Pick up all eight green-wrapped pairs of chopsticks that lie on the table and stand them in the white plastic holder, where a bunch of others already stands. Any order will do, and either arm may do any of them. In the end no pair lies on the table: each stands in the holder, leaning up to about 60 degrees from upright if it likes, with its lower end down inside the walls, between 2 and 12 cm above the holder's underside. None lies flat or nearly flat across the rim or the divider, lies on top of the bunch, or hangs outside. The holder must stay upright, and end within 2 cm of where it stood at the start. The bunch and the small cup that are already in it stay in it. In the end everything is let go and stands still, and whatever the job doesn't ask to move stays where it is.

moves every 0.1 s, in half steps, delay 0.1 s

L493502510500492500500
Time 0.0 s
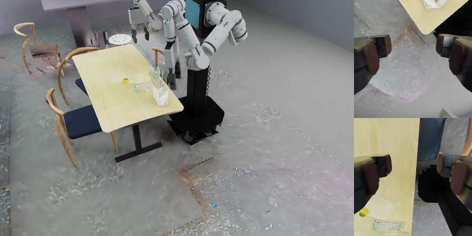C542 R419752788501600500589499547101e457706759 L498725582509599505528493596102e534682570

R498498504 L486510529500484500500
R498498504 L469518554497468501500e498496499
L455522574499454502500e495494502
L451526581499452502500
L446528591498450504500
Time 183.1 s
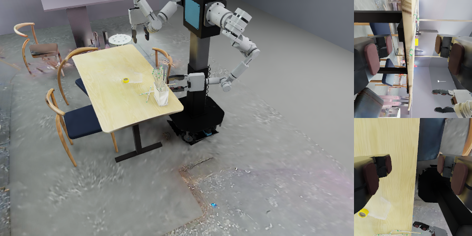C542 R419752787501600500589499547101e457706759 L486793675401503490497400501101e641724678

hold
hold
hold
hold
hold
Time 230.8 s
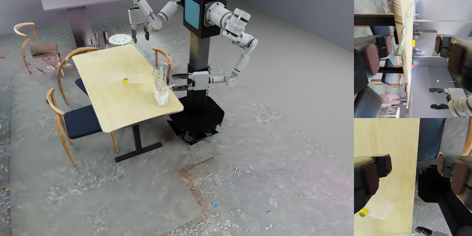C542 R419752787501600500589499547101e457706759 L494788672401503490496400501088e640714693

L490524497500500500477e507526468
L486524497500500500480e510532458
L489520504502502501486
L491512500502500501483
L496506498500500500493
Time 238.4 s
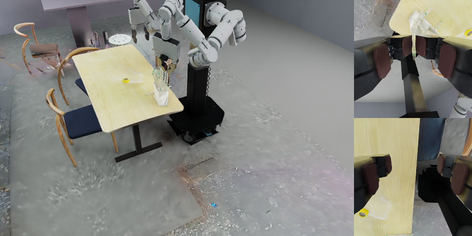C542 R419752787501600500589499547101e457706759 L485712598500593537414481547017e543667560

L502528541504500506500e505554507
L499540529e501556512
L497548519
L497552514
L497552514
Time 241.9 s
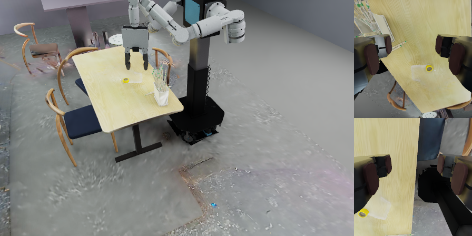C542 R419752787501600500589499547101e457706759 L433720618494600506400495496102e506658603

L456588565481460502500
L471596564480462504500
L486608560484468505500
L495610560488474507500e503574544
L506616550493482510500e515596519
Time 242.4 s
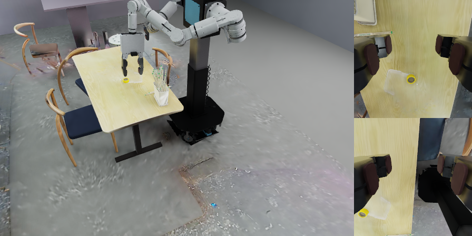C542 R419752787501600500589499547101e457706759 L421746636492598484410486459102e501672626

L517620542496488512500
L526612529502496510500
L531598518505506509500
L524568505504506506500e547598499
L520546501503506504500e537574516
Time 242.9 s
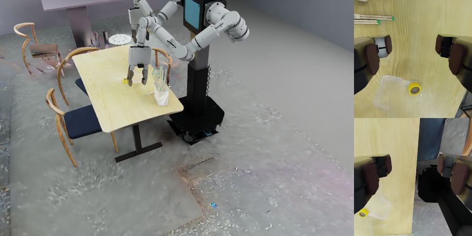C542 R419752787501600500589499547101e457706759 L425772643483597482414476454102e508697625

L510524507
L503508504
hold
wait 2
L498508486
L495518471503500499500
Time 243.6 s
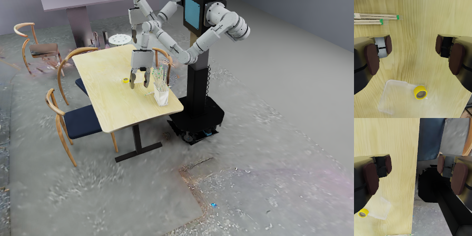C542 R419752787501600500589499547101e457706759 L428777644482597484414476456102e513706627

L494530466
L496536467503498499500e513518491
L499534479e513520500
L504530493
L505518498
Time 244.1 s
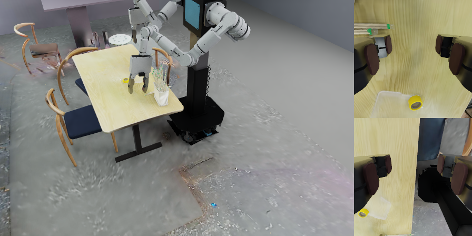C542 R419752787501600500589499547101e457706759 L425784637482597486414477454102e516709623

L509510500
L518506504
L527502509
L531502513
L533502519e519528520
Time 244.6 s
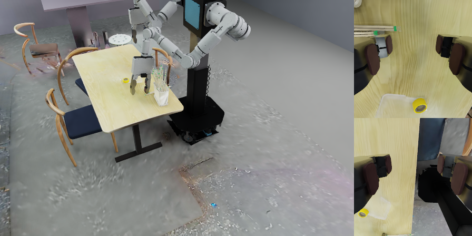C542 R419752787501600500589499547101e457706759 L429786638482597486414477454102e518712623

L530502517e519528525
L529504519
L515502510
L504502504
L500488500
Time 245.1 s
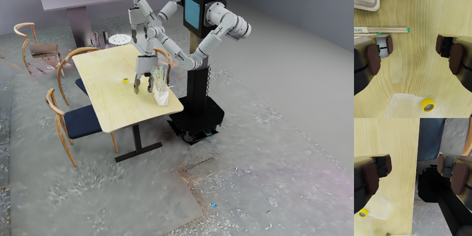C542 R419752787501600500589499547101e457706759 L436786640482597485414477455101e522717627

L500474500
L499470502e491492513
L497472501e493492514
L499484502
L500496500
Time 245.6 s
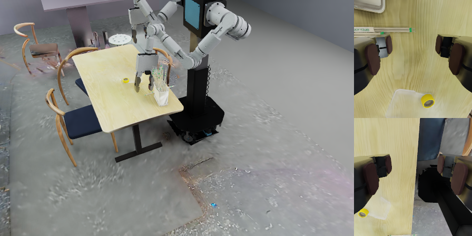C542 R419752787501600500589499547101e457706759 L437782641483597486414478454102e520716629

hold
hold
L497488514503498499500
L497476528506496501500
L502452555517490502500
L512434575525486499500
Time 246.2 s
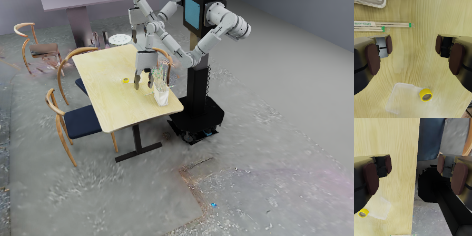C542 R419752787501600500589499547101e457706759 L436778644482598487414478453102e519715630

L520418581532492498500
L531410578538498496500
L541406561542510496500
L548404548544522497500
L554408531544530502500
